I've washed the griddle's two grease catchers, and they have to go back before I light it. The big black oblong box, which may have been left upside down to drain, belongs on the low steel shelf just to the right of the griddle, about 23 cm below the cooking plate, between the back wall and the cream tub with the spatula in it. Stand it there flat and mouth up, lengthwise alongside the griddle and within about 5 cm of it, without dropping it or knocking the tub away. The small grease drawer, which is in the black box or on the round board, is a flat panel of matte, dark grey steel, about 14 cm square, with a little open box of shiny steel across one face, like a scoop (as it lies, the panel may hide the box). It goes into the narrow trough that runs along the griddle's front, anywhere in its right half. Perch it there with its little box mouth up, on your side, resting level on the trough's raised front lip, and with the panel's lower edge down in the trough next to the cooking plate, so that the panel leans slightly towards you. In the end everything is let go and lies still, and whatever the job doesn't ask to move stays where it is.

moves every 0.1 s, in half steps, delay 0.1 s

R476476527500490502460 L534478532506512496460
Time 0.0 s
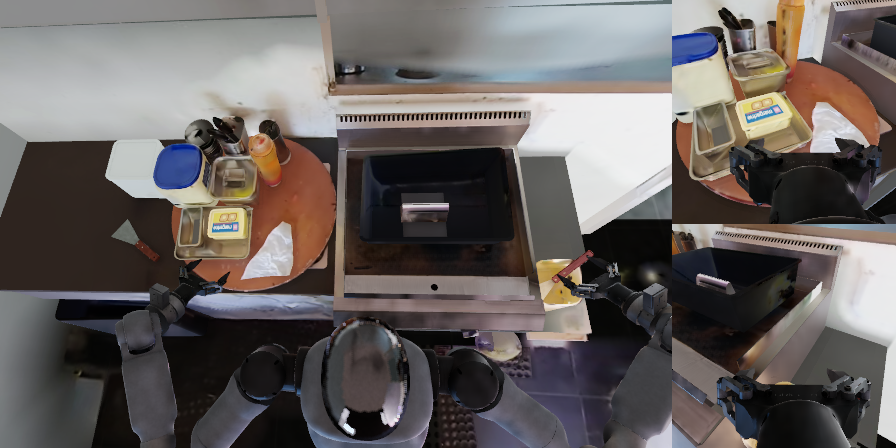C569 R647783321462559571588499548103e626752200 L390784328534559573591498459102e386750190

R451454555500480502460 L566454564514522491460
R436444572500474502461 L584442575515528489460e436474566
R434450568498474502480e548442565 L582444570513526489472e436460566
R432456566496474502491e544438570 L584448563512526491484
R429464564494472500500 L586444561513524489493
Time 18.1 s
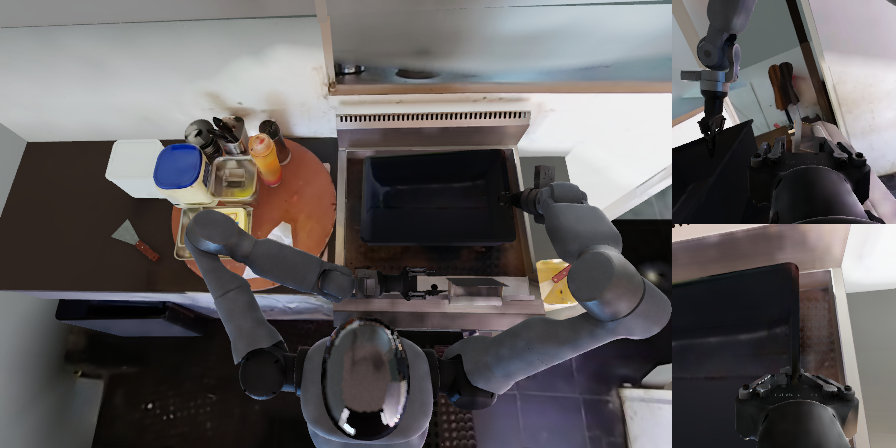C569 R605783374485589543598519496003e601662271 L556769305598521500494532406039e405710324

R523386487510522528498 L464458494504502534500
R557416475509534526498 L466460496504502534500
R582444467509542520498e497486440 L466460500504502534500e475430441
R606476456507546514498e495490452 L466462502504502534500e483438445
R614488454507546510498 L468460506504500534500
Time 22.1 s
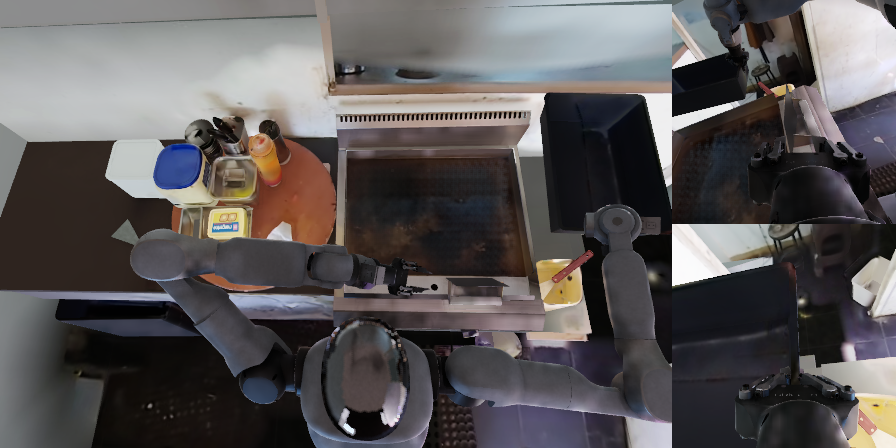C569 R679789346546587520494526404004e642732241 L545758304582558500480528406039e398683305

R494602508476496503497
R496600506476498501498
R496600504476500501497
R494592500480500501497
R496582500486500501498
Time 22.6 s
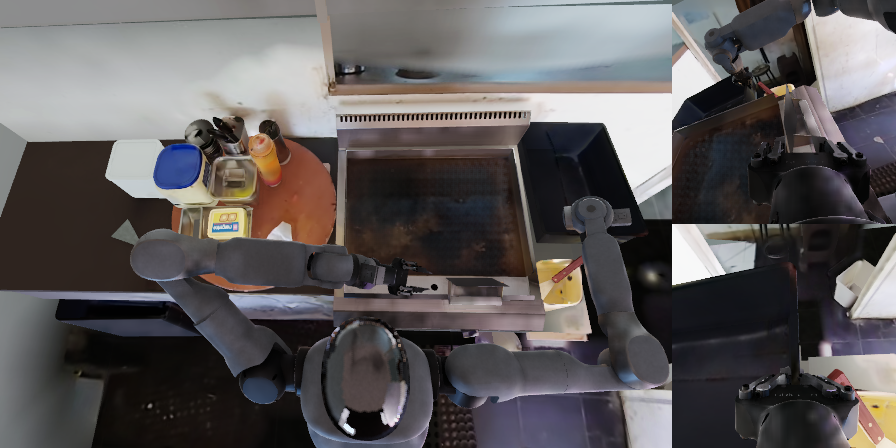C569 R678812348545589504495507400004e642739253 L545758304582558500480528406039e398683305

R498572498490500501498
R498570498492500502498
R496566496e495526512
R496562494498498500498e496526506
R496558494
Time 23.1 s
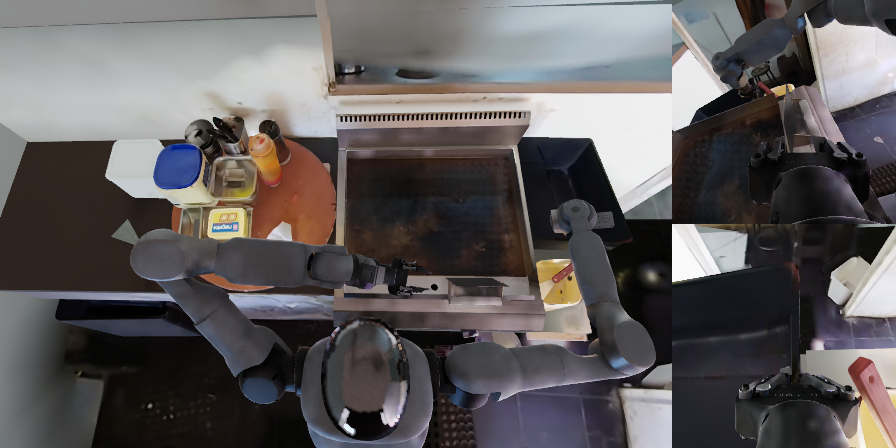C569 R677828349544590501496503400003e641744258 L545758304582558500480528406039e398683305

R496558492498498500498
R496556492498496500498
R495558490496494500498
R493558490494494502498
R491558488494496502497
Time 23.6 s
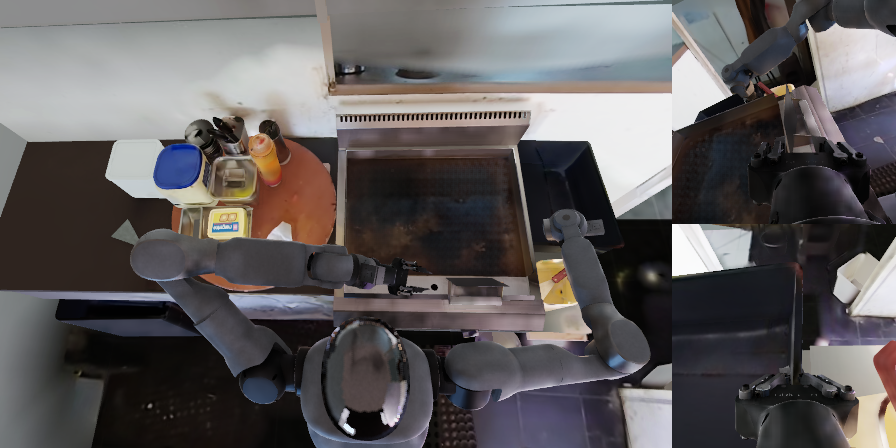C569 R678839349545589503499504400006e641746258 L545758304582558500480528406039e398683305

R491548486496496502495
R489542485494496502495
R489530485494498502494
R489522485494500502494
R489520485494500502494
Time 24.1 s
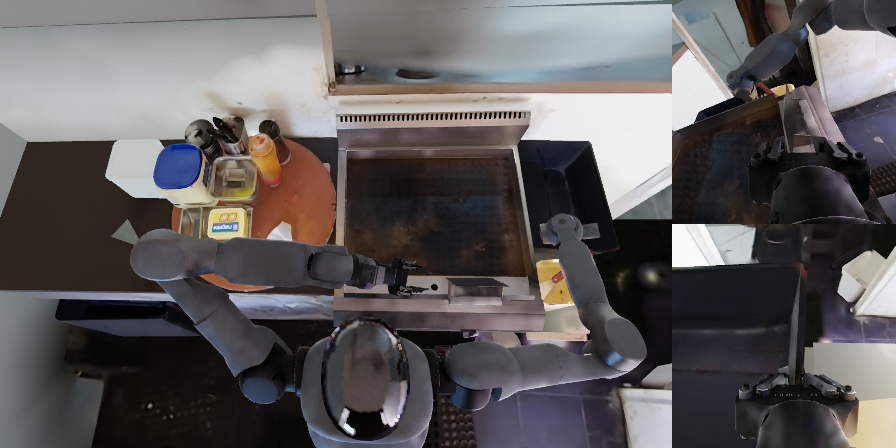C569 R678843349545589505500505400008e641748259 L545758304582558500480528406039e398683305

R489520485494500502494
R489520485494498502494
R489520485492498502494
R489520485492498502494
R489520485494500502494
R489520485494500502494
R489520485494500502494
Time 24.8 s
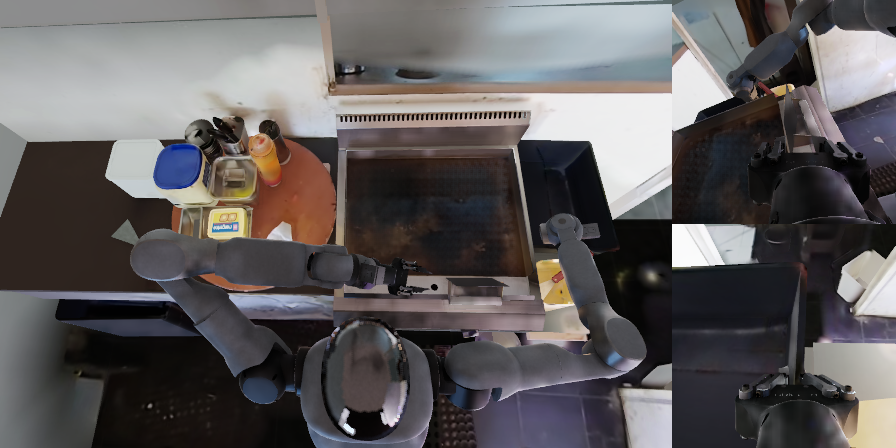C569 R678843349545589504500505400008e641748259 L545758304582558500480528406039e398683305

R496510492496500500519
R500500500498500500519
R500502498498500500516
R498506494496500500505
R481484489
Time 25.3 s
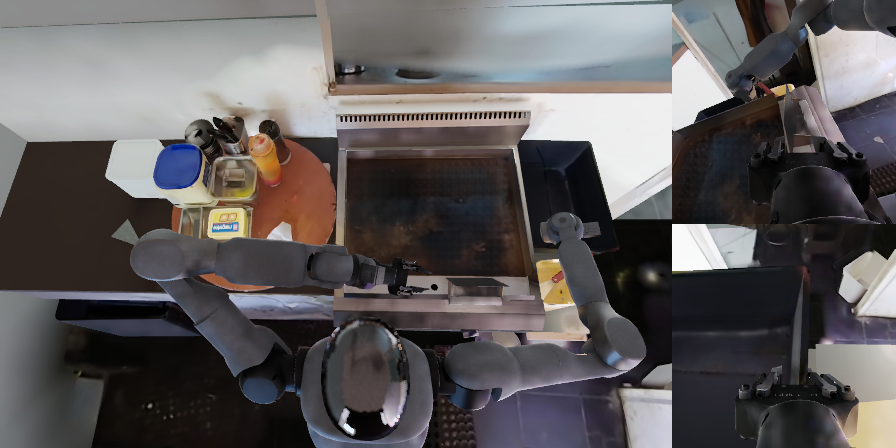C569 R679842350546589505500506400026e641747259 L545758304582558500480528406039e398683305

R467456490
R460438494
R460436492
R455430490500498502500
R453422491
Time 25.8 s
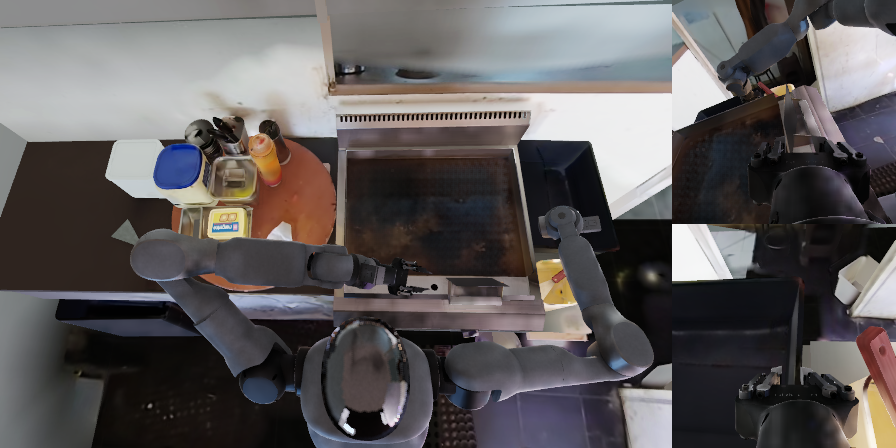C569 R671827350545589505500506400026e642743256 L545758304582558500480528406039e398683305

R453410491504498502500
R454404493510498501500
R457398490510500499500
R455400490508500500500
R468444496
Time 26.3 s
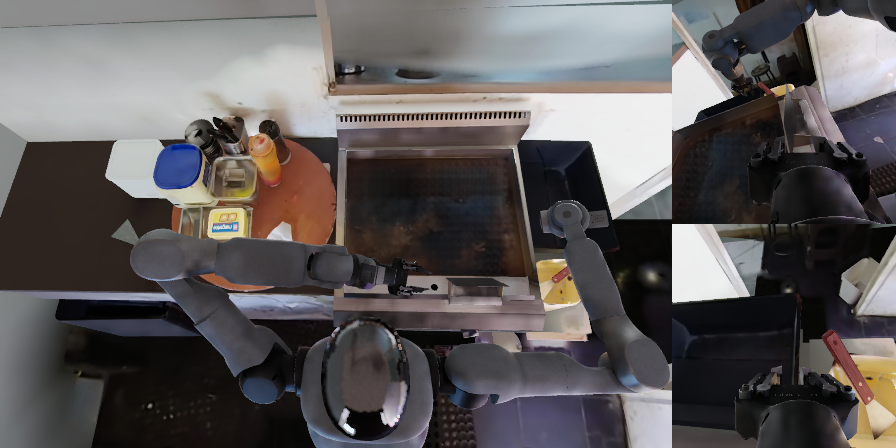C569 R660801349545588514500515401026e643737250 L545758304582558500480528406039e398683305

R489488491
R495510490494500500500
R496508492e500510496
R496510492e500512496
R495512490e500512496
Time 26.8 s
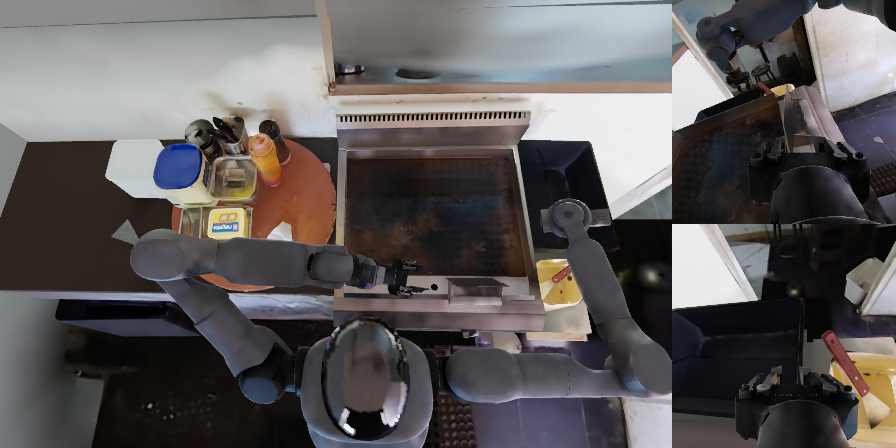C569 R660798349546588515500516401026e643734248 L545758304582558500480528406039e398683305

R495512490e500512496
R496508494e500512494
R498506496e500512494
R498504498e500512494
Re500512494
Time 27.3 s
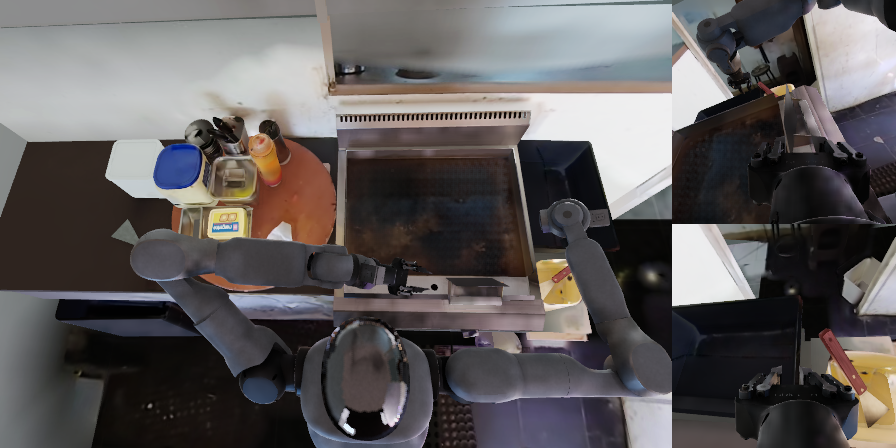C569 R659799348545588513500515401026e643734248 L545758304582558500480528406039e398683305

Re500512494
Re500512492
Re500512492
Re500512492
Re500512492
